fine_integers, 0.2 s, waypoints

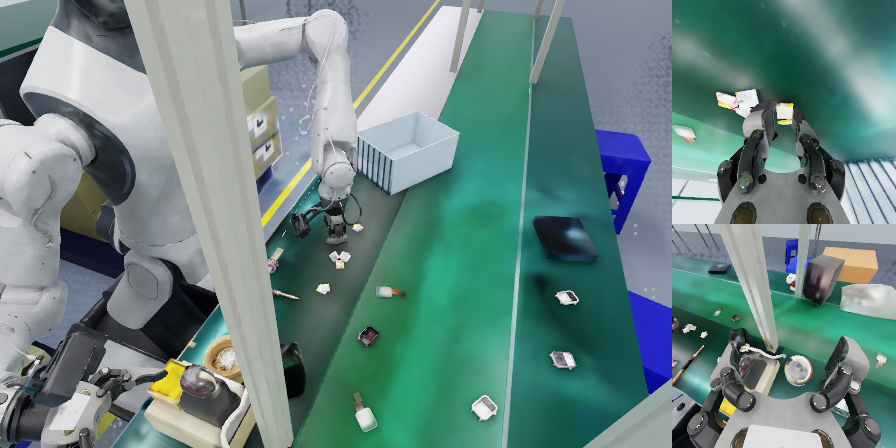R 357 -440 290, 89 37 -27, 38 -92 -2, 121. L 343 202 25, 0 0 -100, -64 77 0, 20. Camera 639 -533 803, -27 69 -67, 93 37 0
35719,-44021,29016,-22818,-4279,-17179,12060,34335,20167,2466,10739,-29486,59,1954

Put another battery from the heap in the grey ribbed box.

35719,-44021,29016,-22818,-4279,-17179,12060,34539,20377,4382,10766,-29520,118,0
